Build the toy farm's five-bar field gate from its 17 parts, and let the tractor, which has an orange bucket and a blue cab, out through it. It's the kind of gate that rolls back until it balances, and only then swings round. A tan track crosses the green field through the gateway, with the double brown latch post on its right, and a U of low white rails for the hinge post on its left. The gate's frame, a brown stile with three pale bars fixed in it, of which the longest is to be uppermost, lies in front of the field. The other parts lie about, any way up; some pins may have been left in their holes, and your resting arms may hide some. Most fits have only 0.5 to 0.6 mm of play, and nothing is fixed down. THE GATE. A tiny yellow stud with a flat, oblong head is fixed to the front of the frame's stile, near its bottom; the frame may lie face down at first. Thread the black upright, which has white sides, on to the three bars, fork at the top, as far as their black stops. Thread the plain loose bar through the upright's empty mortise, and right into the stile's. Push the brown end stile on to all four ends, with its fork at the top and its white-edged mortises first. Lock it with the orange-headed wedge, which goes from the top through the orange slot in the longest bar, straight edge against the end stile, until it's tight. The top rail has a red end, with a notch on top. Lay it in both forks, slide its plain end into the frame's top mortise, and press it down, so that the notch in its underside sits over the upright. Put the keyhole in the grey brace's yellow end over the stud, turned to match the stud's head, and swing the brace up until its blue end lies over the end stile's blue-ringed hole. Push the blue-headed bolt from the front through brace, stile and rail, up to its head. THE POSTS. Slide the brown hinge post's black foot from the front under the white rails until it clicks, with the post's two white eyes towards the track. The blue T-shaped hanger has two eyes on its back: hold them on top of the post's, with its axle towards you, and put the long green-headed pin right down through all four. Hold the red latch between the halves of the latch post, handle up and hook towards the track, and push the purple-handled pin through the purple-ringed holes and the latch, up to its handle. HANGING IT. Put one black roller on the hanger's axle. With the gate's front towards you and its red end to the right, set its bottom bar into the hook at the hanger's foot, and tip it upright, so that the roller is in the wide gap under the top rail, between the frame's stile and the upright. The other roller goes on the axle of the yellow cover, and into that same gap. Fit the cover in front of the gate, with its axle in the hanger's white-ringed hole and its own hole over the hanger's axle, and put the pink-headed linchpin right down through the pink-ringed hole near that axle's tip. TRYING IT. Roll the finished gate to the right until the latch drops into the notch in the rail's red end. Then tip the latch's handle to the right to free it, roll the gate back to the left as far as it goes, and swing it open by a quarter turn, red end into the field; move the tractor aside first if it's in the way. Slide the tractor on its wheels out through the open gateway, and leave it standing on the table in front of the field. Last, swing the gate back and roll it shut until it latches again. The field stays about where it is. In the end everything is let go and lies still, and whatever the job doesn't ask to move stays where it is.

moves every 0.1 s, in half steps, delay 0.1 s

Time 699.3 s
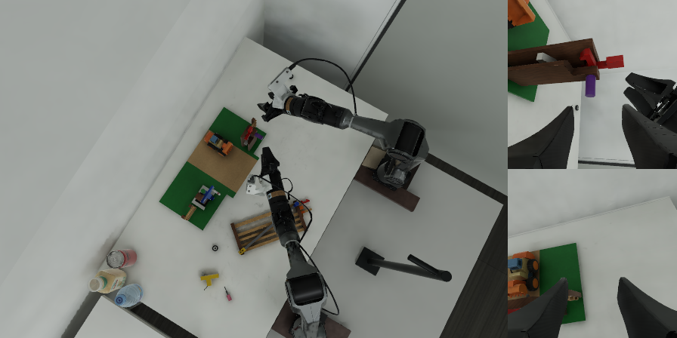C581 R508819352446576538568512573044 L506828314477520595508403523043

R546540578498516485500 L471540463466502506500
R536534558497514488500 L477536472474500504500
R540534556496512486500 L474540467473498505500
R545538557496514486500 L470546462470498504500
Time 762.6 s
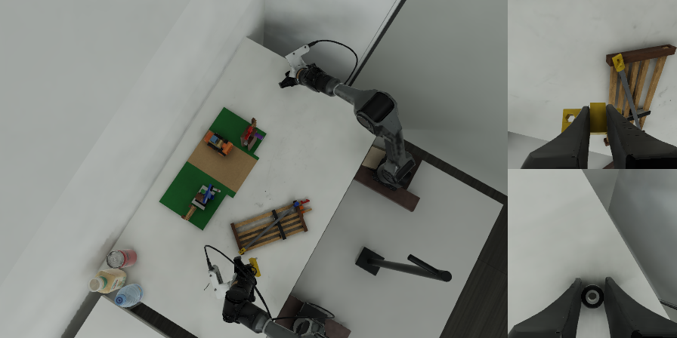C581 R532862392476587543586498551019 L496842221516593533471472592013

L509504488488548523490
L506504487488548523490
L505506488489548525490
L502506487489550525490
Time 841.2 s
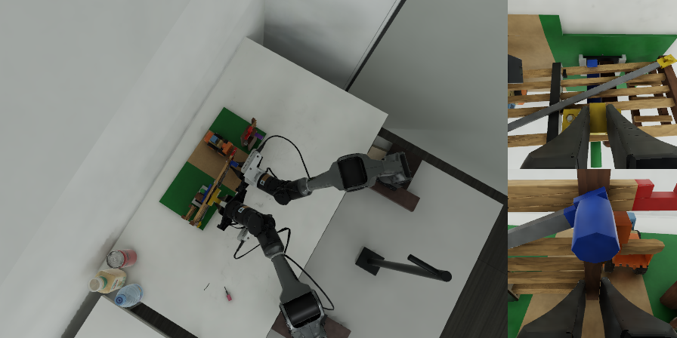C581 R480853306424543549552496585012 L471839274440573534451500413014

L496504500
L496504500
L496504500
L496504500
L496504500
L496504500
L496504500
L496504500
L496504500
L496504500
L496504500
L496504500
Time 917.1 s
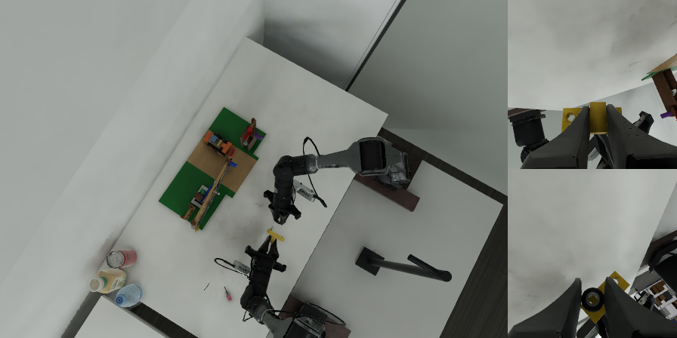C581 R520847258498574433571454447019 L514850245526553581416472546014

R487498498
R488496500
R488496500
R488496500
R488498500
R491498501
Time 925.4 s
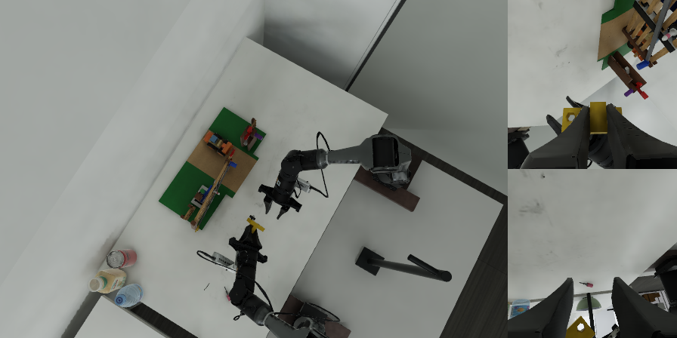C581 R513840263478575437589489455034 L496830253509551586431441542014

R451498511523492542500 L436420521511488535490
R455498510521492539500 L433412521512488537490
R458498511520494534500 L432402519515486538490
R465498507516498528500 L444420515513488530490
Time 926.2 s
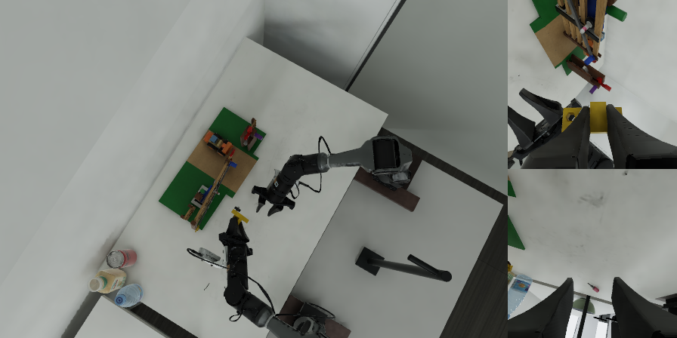C581 R506842265462576447592523468034 L484811259493543590449421534014

R464498514520498526500 L450408506514484531490
R463498517522498526500 L449400504515482533490
R460500519526496529500 L445382505517480537490
R463500517521498525500 L450394502516482530490
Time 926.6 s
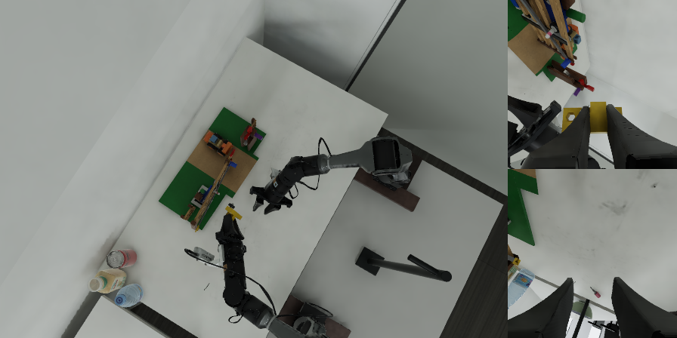C581 R503842266456575451590535474034 L480801261487537592459414529014

R465500519521498525500 L453392500516482530490
R466502520524498525500 L454388497517480532490
R463506524528498528500 L453376495520480537490
R466504520525498523500 L459392494517480532490
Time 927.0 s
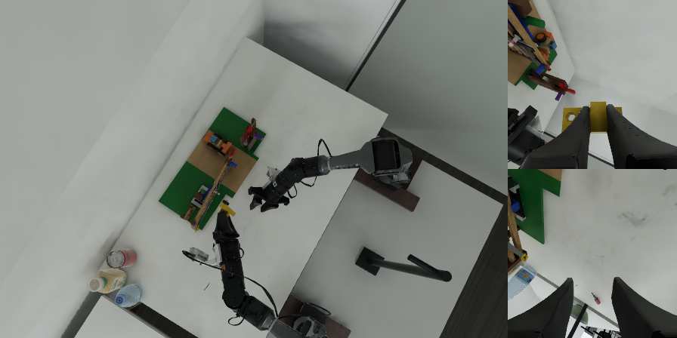C581 R501842268452575455587544480034 L477791262482532593467409525014

R467506522527498521500 L462388490518480531490
R468508524529498522500 L462378487519478533490
R465510527533496525500 L463364485521478536490
R469508525528498520500 L466382485518478531490
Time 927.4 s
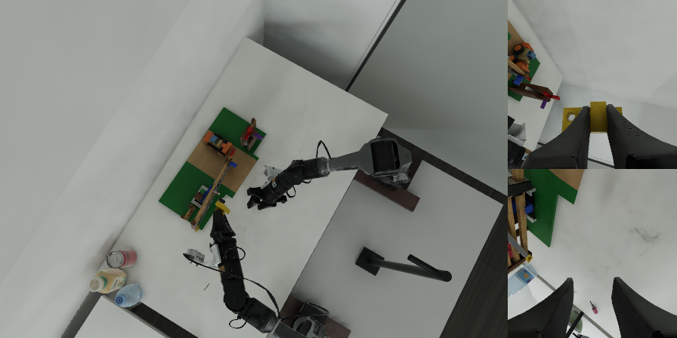C581 R499844269447575461584554489034 L474778262476523594482404519014

R469508525528498520500 L471380482520478530490
R469508525529498522500 L473376479521478532490
R466508529535496524500 L473364474521476536490
R470504527528498520500 L474380476520476530490
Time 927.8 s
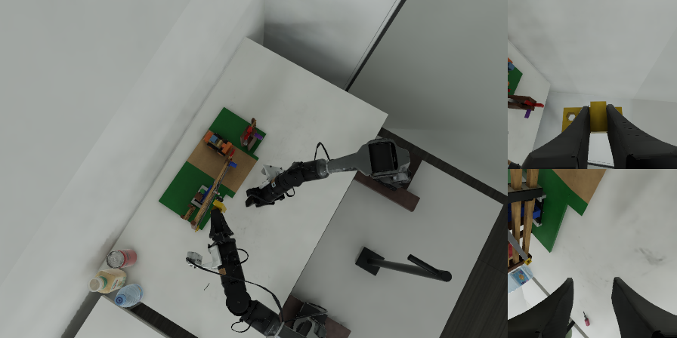C581 R497847271443575466580560499034 L474767262472515595494401514014

R471500529530498519500 L477378472522476529490
R469498530533498520500 L480374470521476532490
R468498533537498523500 L482362466523474535490
R471496529533498520500 L482378466523476531490
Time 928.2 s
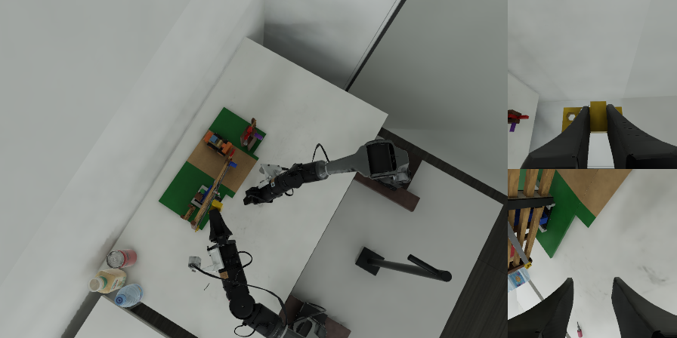C581 R496848273440575472576564508034 L474755261469507595506401509014

R472496531535496521500 L487378461523476531490
R471494533537496523500 L489376458523474531490
R468492537540496525500 L491362454525472534490
R470490532534498522500 L489380458523474528490
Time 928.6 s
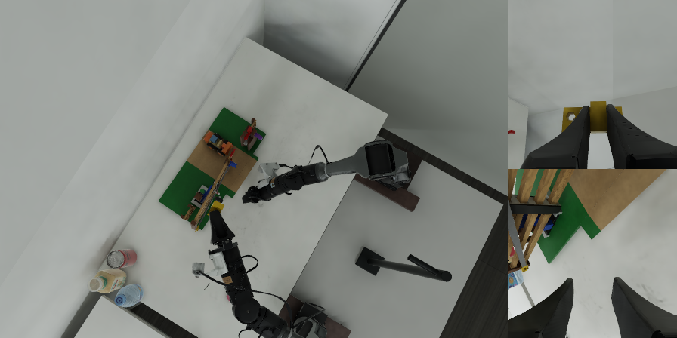C581 R494850276437575479572567519034 L475743260466497594520402504014

R471488533535498521500 L494380455523474528490
R471488533538498522500 L497378451523474531490
R470488536541496522500 L501368446525472534490
R473486532535498521500 L498386450523474528490
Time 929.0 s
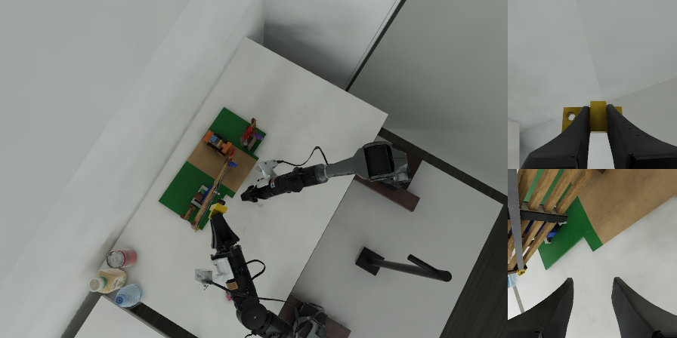C581 R493851278434574486568567529034 L477731257465488593533406500014

R471482533538496522500 L501388446523474528490
R470480536543496521500 L503384442524472530490
R469480539546494524500 L506376439524472532490
R471478538544496523500 L513370435526470536490
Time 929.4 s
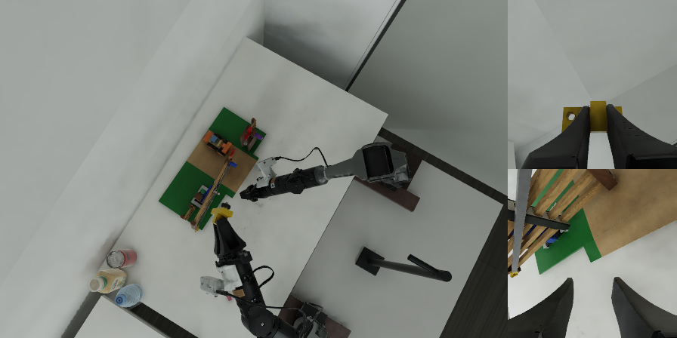C581 R492852281431572492564565541034 L480720254464478591547412497014

R472474535538500522500 L517372430524468537490
R472470531535498521500 L513384432524468532490
R472468531535498521500 L515386431523468535490
R473468532535500521500 L517386430522466538490
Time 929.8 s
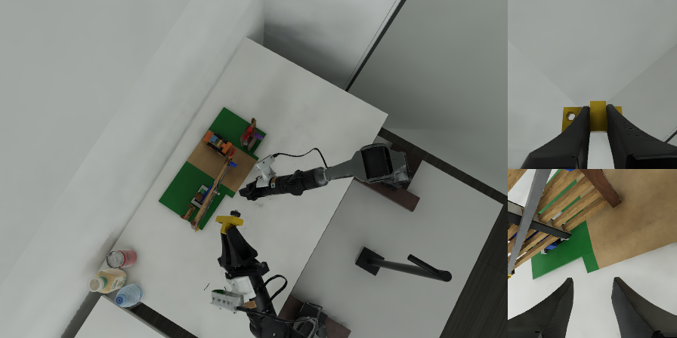C581 R491852284429570499560562551034 L486706249465467588563422495014

R474470531534500519500 L511400436521468532490
R474468531534500519500 L515400431522466533490
R475466533537500520500 L518398429521464536490
R476466530533502520500 L508414435521466527490
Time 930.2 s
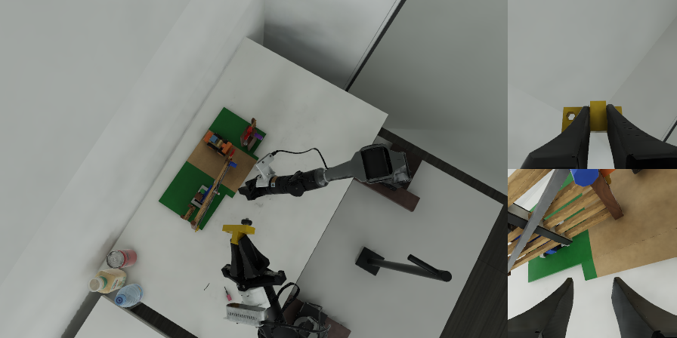C581 R491852286427568504557558558034 L492695245467457584577437498014

R475466533534502519500 L510416434519466528490
R475464533537502520500 L510418434518462534490
R475464536542500520500 L512418433514456540490
R476464535544500520500 L512420433515454542490
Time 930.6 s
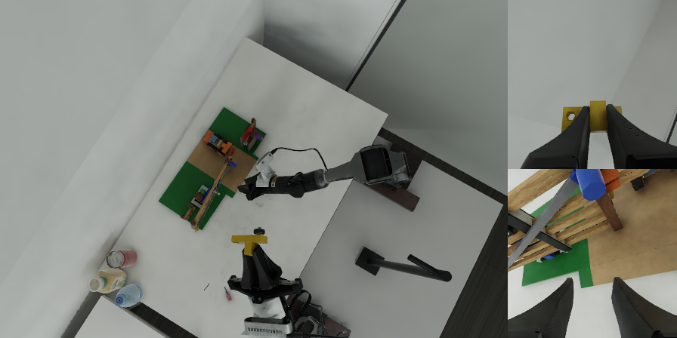C581 R490851288425566509555553565034 L498686240469449581588453504014

R477466537546500519500 L508426435514454540490
R479466535546498519500 L504434440512452540490
R478468538549498520500 L500442444510452536490
R479468540553498520500 L495446447510452536490
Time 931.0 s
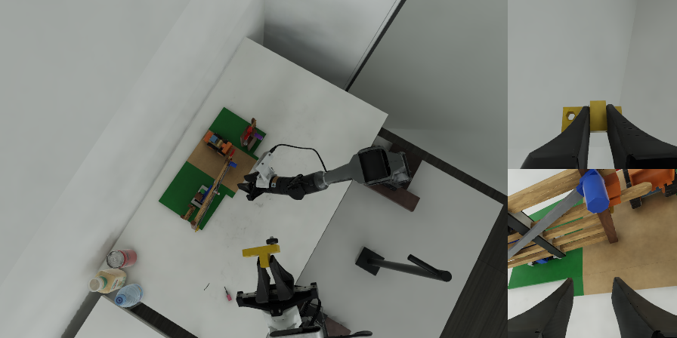C581 R490852291424563517552544573034 L504679236472443577596478518014

R478468538558498519500 L489450451508450537490
R477468537558496519500 L487454454507450535490
R476470535553496520500 L484458456508450533490
R478472534552496521500 L483460459508450533490
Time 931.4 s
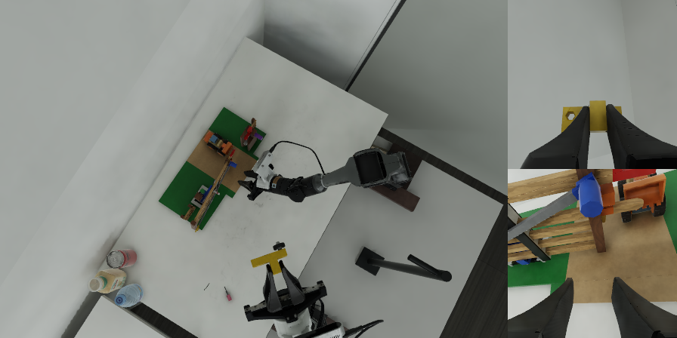C581 R490854295423558526550529581034 L508675234474440575594503534014

R472476531545498522500 L477464460509454527490
R466478529538498522500 L472466461509460520490
R467470522529498522500 L470468462512470509490
R459460517525498523500 L471470463514474504490
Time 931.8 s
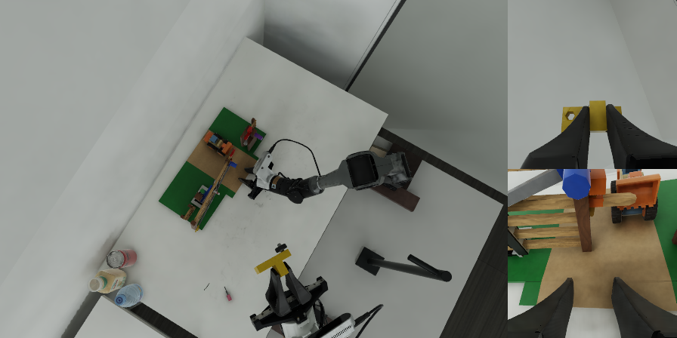C581 R490860298424556532549517585034 L511674233476438574586522546014

R454450516521498525500 L469474467514476501490
R452448517520498526500 L468476470514476501490
R456452519519498524500 L467474468514476501490
R457456521518498522500 L466474466514476501490
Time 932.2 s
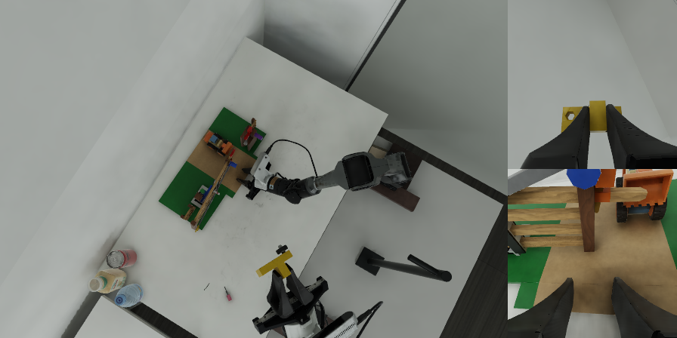C581 R488861298423555532548516586034 L511673232476437574583527549014

R458460520518500522500 L465474467515478498490
R465460519517500520500 L466474466512468509490
R470462516516500519500 L469472467508460518490
R471462515516500519500 L468472465508462514490
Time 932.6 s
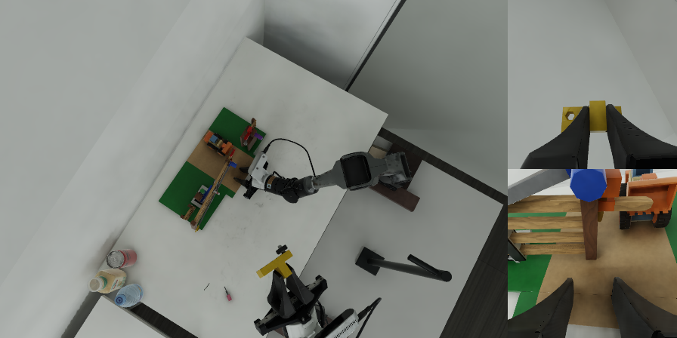C581 R486861299422554533547516587034 L512673232476437574578533553014

R471462515516500519500 L468472465514472504490
R471460515516500519500 L466474466517480497490
R471462515516500519500 L466474466518482494490
R471462515516500519500 L465474467518484492490
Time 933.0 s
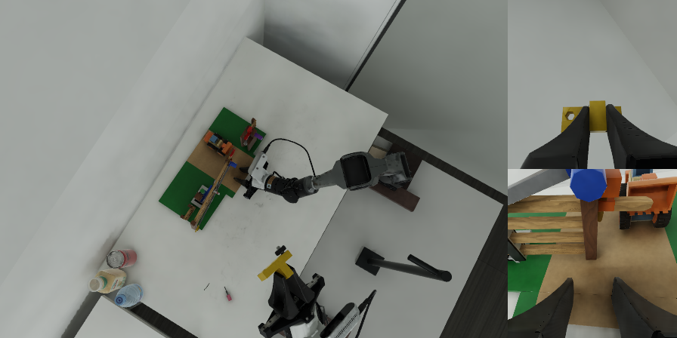C581 R486861299422554533547516587034 L512673232476437574571541557014

R471460515516500519500 L463476468518484492490
R471462515516500519500 L465478472517484493490
R471462515516500519500 L468484477512486493490
R471460515516500519500 L474490483510490494490
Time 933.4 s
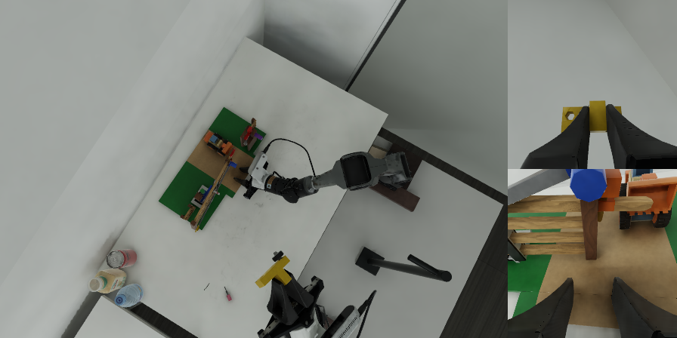C581 R486861299422554533547516587034 L511671230473434570569537562014

R471460515516500519500 L479496492506494494490
R471462515516500519500 L483500498
R471462515516500519500 L489502502
R471460515516500519500 L497502502
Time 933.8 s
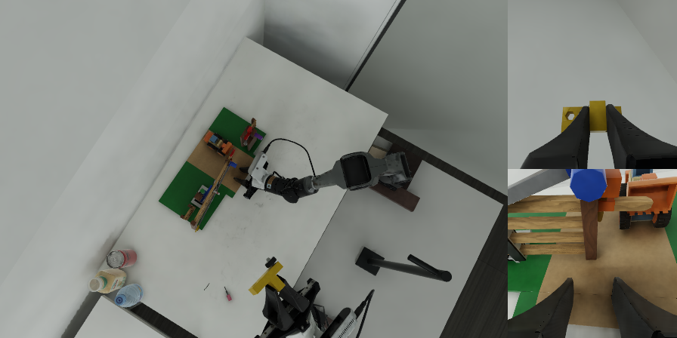C581 R486861299422554533547516587034 L508670228469432567568533565014

R471460515516500519500
R471462515516500519500
R500500500500500500500 L500500500
hold
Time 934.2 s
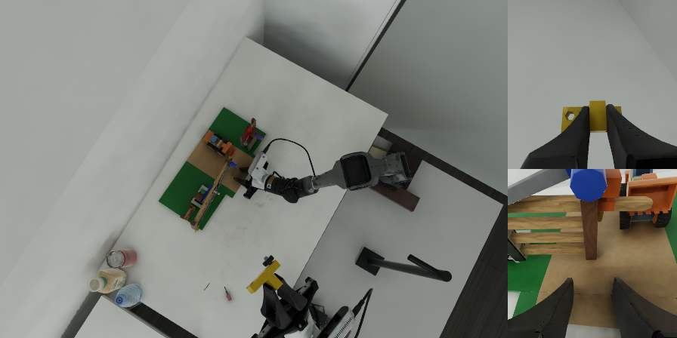C581 R486861299422554533547516587034 L507670228469433567568533565014

hold
R497498502506498503500
R497498502508498505500
R495498503509498504500
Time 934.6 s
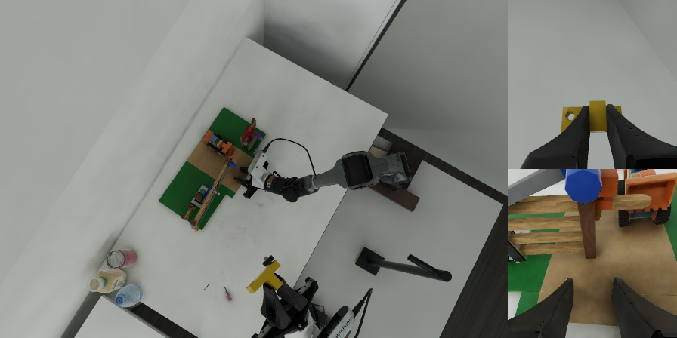C581 R486861299423556532548518586034 L507670228469433567568533565014

R495498503508498505500
R491484505511498507500 L502500503498498504490
R488472507516498511500 L503502505495496508490
R485464506514498512500 L503502505493492509490
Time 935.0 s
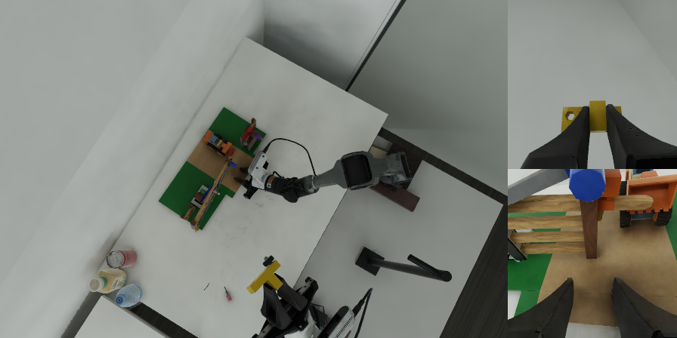C581 R486861299423555532547516587034 L507670228469432567567534566014

R483456507515500514500 L504502507494492510490
R478456510516500519500 L501502506493492511490
R473456513518500522500 L500502504493490511490
R471454515517502525500 L500504507490486515490
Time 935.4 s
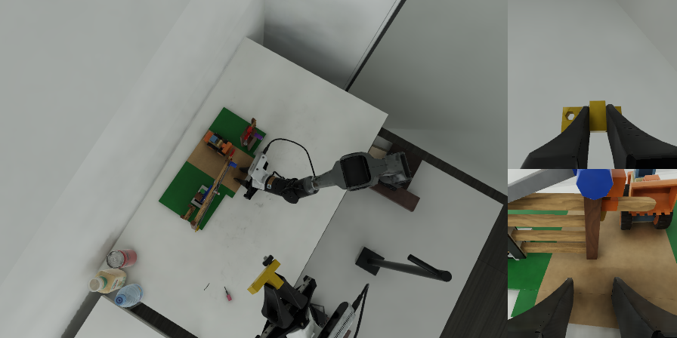C581 R486861299422552533546513588034 L508670229469433567562539568014

R470454516516502523500 L499506505488478519490
R475454512510502522500 L495508508482470525490
R477452509508502518500 L491510508479466527490
R479454508506502518500 L488512507477464528490
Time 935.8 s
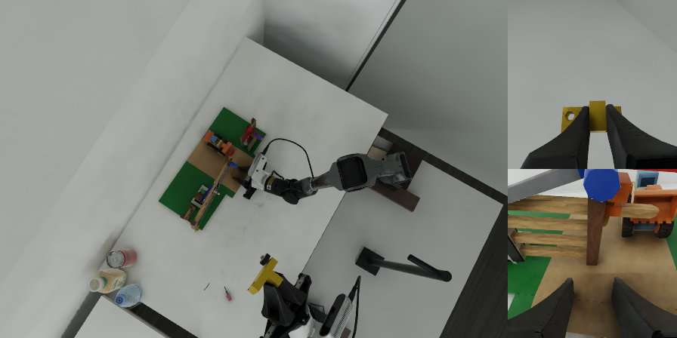C581 R484861300419548535544510589034 L507671229468434568549550571014

R480454509505502516500 L486516508477462528490
R480454509505504516500 L481518507476460526490
R480454509505504516500 L476518507476460526490
R482454508505504516500 L470520504475460524490
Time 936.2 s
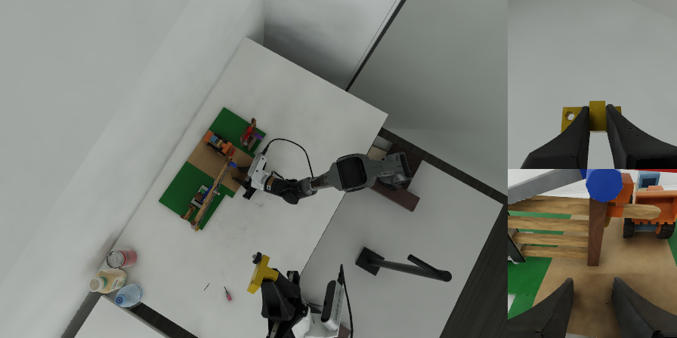C581 R484861299419547535544510589034 L506672231466437570529564571014

R486462508504502511500 L470522504474460522490
R491474505502502508500 L465524504473458521490
R495482503 L462526502474458520490
R497486502 L460526498474458520490
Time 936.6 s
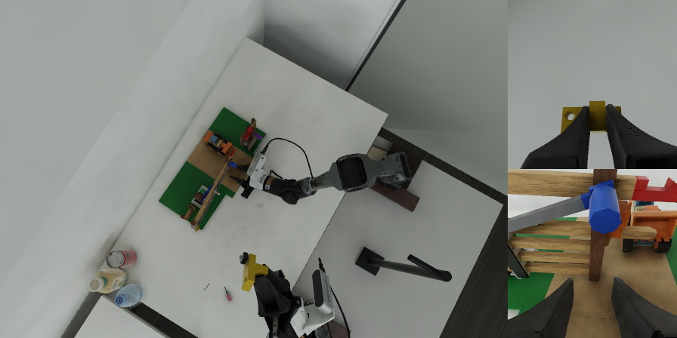C581 R482857300417542537545511589034 L502677232458444571502578562014

R498492501 L459526497476460519490
L458526495474460520490
L458524492474460520490
L459522489474458520490
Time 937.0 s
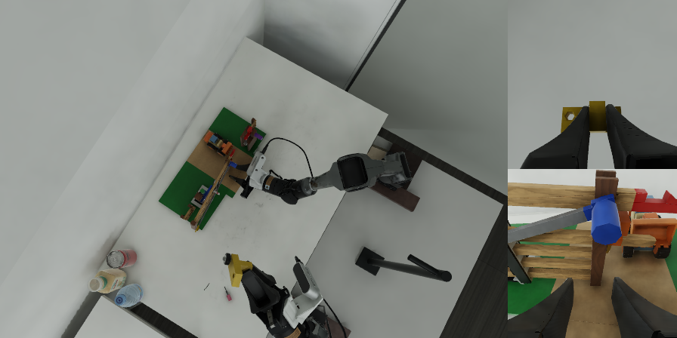C581 R482856300417541537545511589034 L495682234449451571482587547014

L458522488474458522490
L458522488474460522490
L461522488474462522490
L462520487474462522490
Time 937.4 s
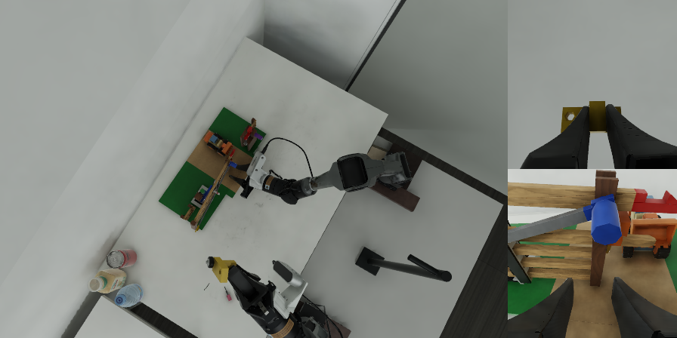C581 R482856300417541537545511589034 L488689234439460568467591524014

L464520486473462525490
L467520487473464525490
L470520488471466526490
L472520488471470526490
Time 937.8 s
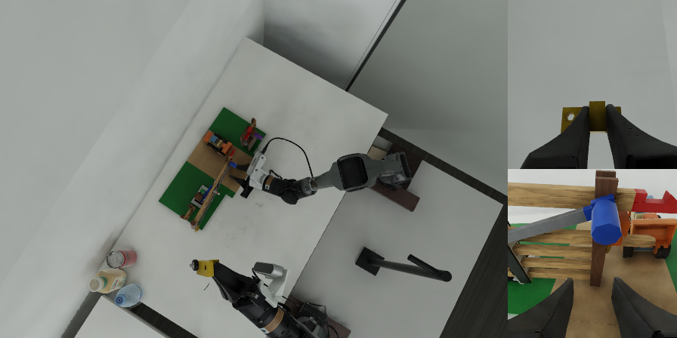C581 R482856300417541537545511589034 L480697234429468563457590498014

L474522492469472525490
L475528496464474526490
L476532498462474527490
L477540504461476525490
